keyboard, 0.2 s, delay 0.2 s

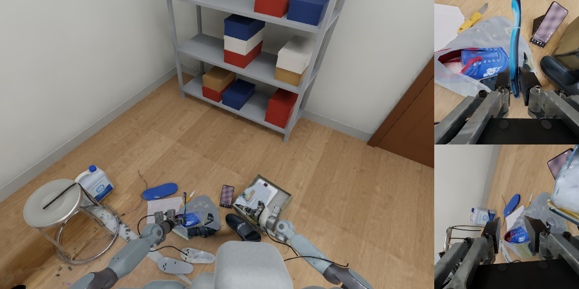R 122 1246 592, -74 34 58, 48 87 10, 34. L -201 1332 555, 39 72 57, 90 -44 -6, 13. Camera 1548, 0 76 65, 100 0 0

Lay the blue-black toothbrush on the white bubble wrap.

R> a41 f5 s11 i2 q6 z10 L> d47 r13 s7 i2 q1 l3 x13
